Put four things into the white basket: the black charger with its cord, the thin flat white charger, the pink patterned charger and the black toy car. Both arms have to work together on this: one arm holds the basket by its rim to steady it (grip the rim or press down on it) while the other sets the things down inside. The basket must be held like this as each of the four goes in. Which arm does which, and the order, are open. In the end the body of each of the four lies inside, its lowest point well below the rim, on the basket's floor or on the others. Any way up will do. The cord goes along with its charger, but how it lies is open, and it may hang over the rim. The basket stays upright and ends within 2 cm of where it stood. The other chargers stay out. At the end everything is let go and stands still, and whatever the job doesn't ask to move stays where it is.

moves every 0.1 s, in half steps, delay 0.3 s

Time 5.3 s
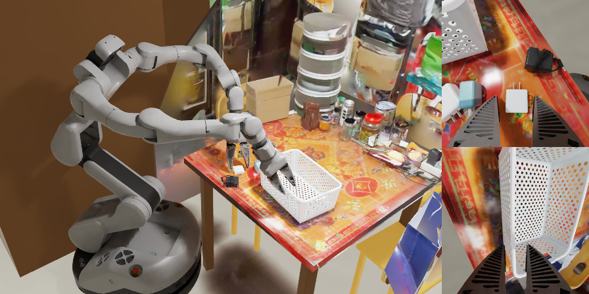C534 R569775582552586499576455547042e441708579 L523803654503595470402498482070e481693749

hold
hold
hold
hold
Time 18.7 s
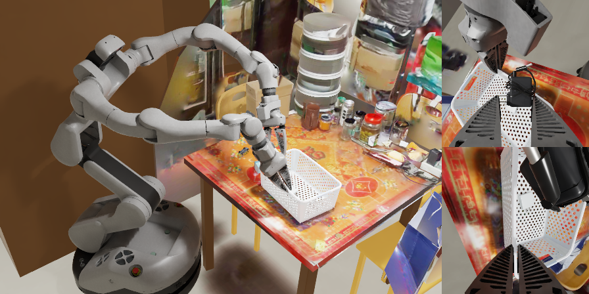C534 R569775582551586499576455547008e441708579 L560760615512588454412531537064e483661708

L552588466479452508490
L542596463479452508490
L526598465481456507490
L516592469483460506490e501580480
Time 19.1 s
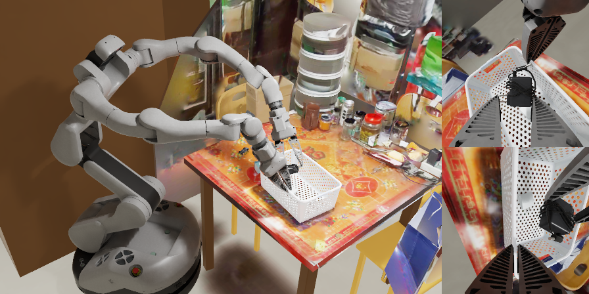C534 R569775582551586499576455547008e441708579 L577771610527581447405531499064e486673704

L506574475487470505490e500566483
L502570487491478505490
L502546487491484505490
L501528485492490503490
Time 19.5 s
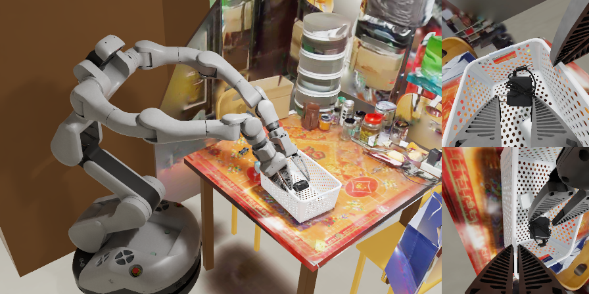C534 R569775582551586499576455547008e441708579 L584787602541574447409527467064e487686699

L500518487494492502490
L500510489496494501490
L501502491
L500498494
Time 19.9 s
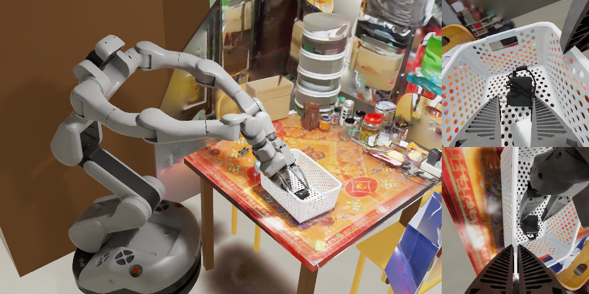C534 R569775582551586499576455547008e441708579 L585796601545573449413524457064e486694696

L501498496
L501498496
L499498496
L499498496
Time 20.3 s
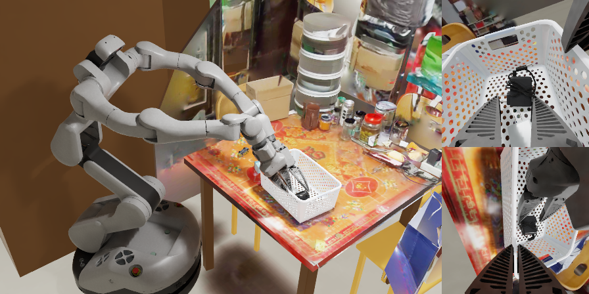C534 R569776582551586499576455547008e441708579 L585797600546573449413524456064e486695695

hold
hold
hold
hold
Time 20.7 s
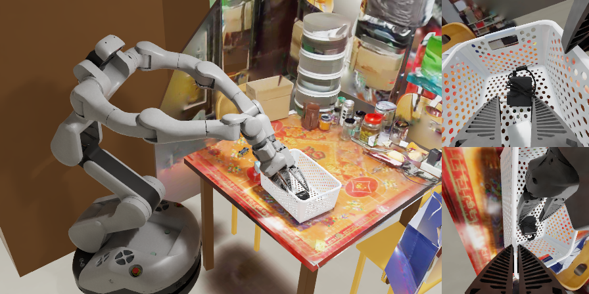C534 R569776582551586499576455547008e441708579 L585797600546573449413523455064e486695695

L502498499498500501517
L502498499500500500517
L496484518501500502516
L489468534
L490442559502494506500
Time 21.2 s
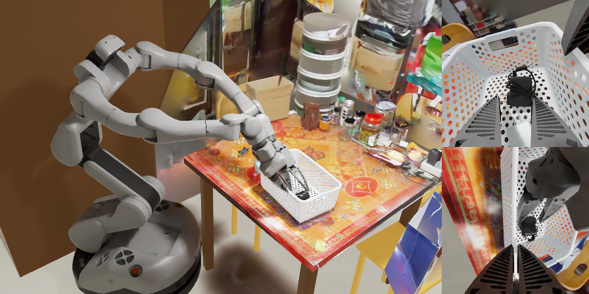C534 R569776582551586499576455547008e441708579 L585797600546572448413522455064e486695695

L487426575503492509500
L486414588507490512500
L484412595507486514500
L481412599506486517500e492446577
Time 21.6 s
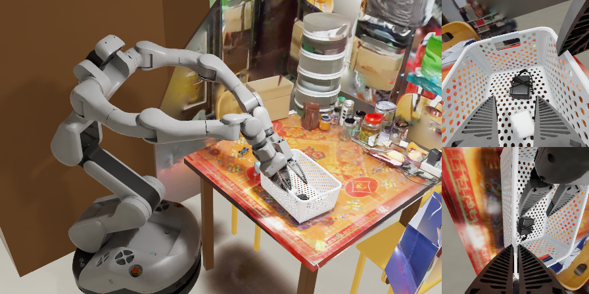C534 R569776582551586499576455547008e441708579 L581791607544574449413519454078e488689706

L478418602507486519500e488454571
L470438611509486520500
L468444612509486518500
L468460616506486517500
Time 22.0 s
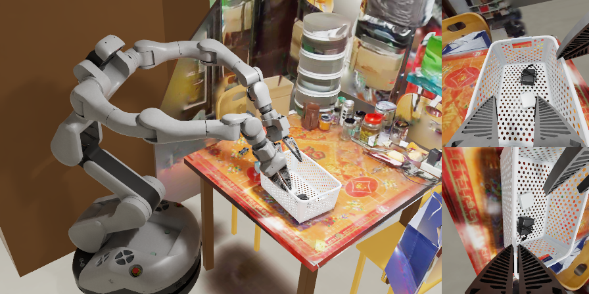C534 R569776582551586499576455547008e441708579 L577775622540580455416512448078e488677720

L465480619506486517500
L462512618508488516500
L463534614507488514500
L462554612504492511500
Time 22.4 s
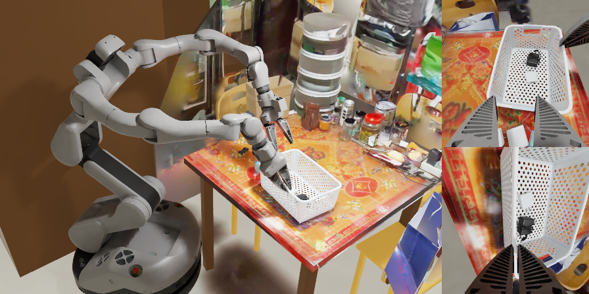C534 R569776582551586499576455547008e441708579 L569766646530588464421502439078e485670734

L461562608503496508500
L461568610
L463566609
L465562607
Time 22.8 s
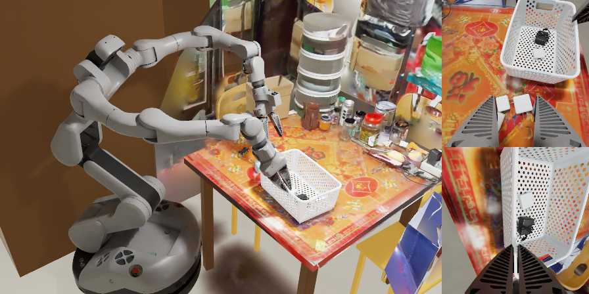C534 R569776582551586499576455547008e441708579 L561772668524592468425497434078e480671747

L466556604
L470546592
L473538582
L479530565
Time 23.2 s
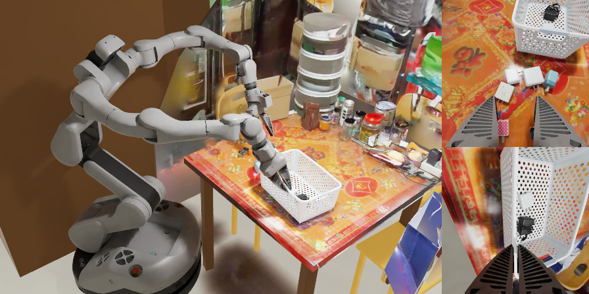C534 R569776582551586499576455547008e441708579 L554785688524592469425497434078e471676762

L483524553
L489516534
L491510522
L496506512
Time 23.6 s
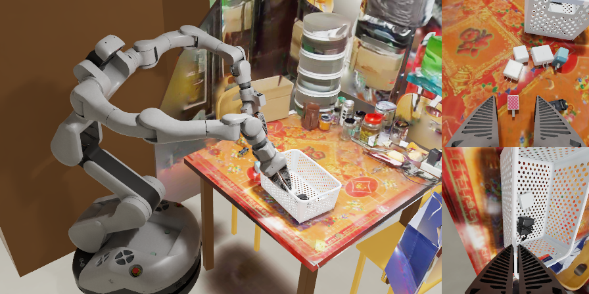C534 R569776582551586499576455547008e441708579 L549791702524592469425497434078e463679771

L498504507
L499504504
L499504504
L499504503
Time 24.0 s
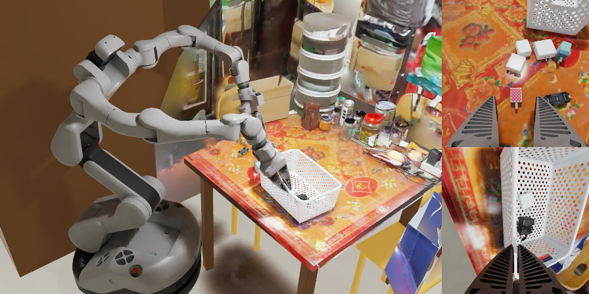C534 R569776582551586499576455547008e441708579 L547793706524592469425497434078e461679773

hold
hold
hold
hold
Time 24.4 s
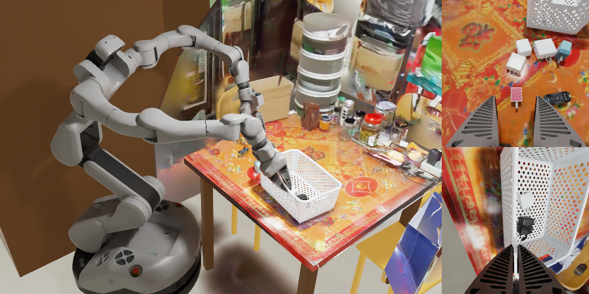C534 R569776582551586499576455547008e441708579 L547793706524592469425497434078e461679773

L501510497500490500500
L502518493500482500500
L501528485498488501500
L506534483
L508534486
L509532488
L505524492
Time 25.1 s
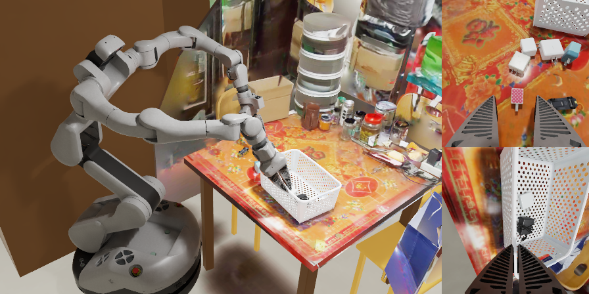C534 R569776582551586499576455547008e441708579 L549797705527592471430498428078e462680772

L504516494
L503506497
hold
hold
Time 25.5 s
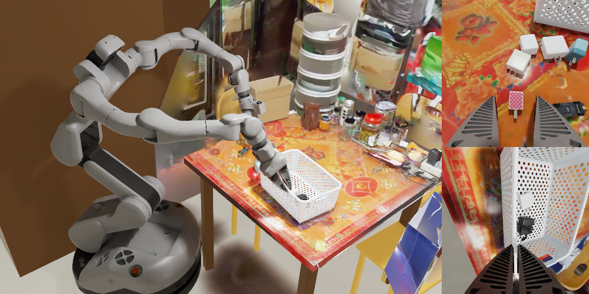C534 R569776582551586499576455547008e441708579 L550802703527592471430497428078e465682770

hold
L501500502500500500460
L500500500500500500460
L500500500500500500460
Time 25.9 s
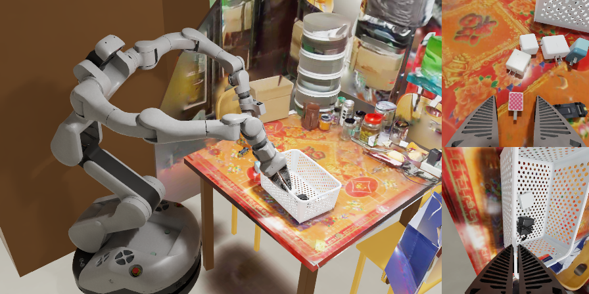C534 R569776582551586499576455547008e441708579 L550803703527592471430497428078e465682769

L500500500500500500466
L500500500500500500472
L500500500500500500473
L500500500500500500473
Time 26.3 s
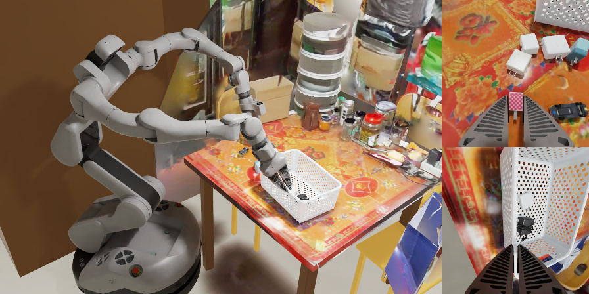C534 R569776582551586499576455547008e441708579 L550803703527592471430497428028e465682769

L504480488
L507462474502502499490
L519434453504504499490
L523418436506504498490
L531408421505504496490
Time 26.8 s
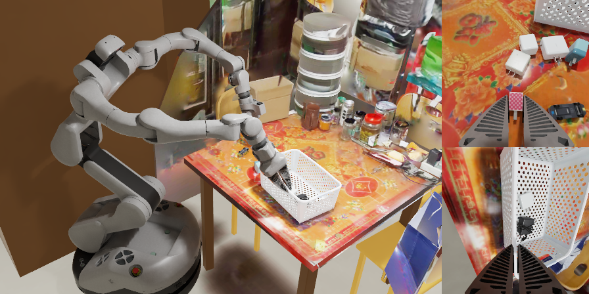C534 R569776582551586499576455547008e441708579 L550801702526592471430497428028e466682768

L533406411505506496490
L534410402506508498490
L533416398506508498490
L535422391505506496490
